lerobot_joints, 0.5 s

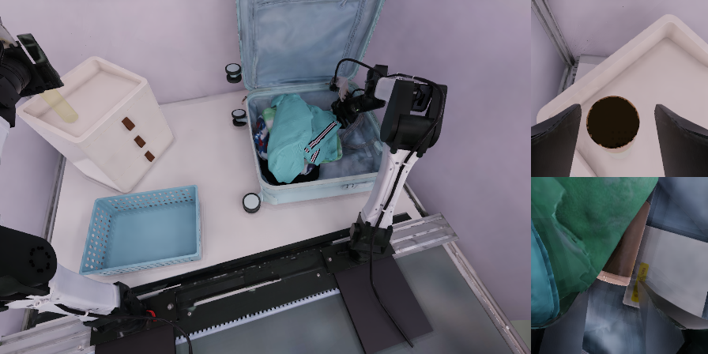R joints -26 122 90 -36 -42 -61, 459 -426 55, 54 48 -69, 68 -73 2, 42. L joints 7 95 100 -22 -2 1, 495 369 370, 95 14 -28, 14 -99 -2, 62. Camera -116 3 720, 51 -15 -85, -27 -96 0
{"right_j1.pos": -26.0, "right_j2.pos": 122.5, "right_j3.pos": 90.1, "right_j4.pos": -36.2, "right_j5.pos": -41.6, "right_j6.pos": -60.5, "right_grip.pos": 49, "left_j1.pos": 6.9, "left_j2.pos": 94.7, "left_j3.pos": 99.9, "left_j4.pos": -22.0, "left_j5.pos": -1.9, "left_j6.pos": 1.0, "left_grip.pos": 73}

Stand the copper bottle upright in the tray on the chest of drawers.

{"right_j1.pos": -24.7, "right_j2.pos": 121.0, "right_j3.pos": 89.7, "right_j4.pos": -37.4, "right_j5.pos": -40.5, "right_j6.pos": -59.3, "right_grip.pos": 50, "left_j1.pos": 7.0, "left_j2.pos": 88.3, "left_j3.pos": 98.9, "left_j4.pos": -27.8, "left_j5.pos": -1.5, "left_j6.pos": 1.0, "left_grip.pos": 74}
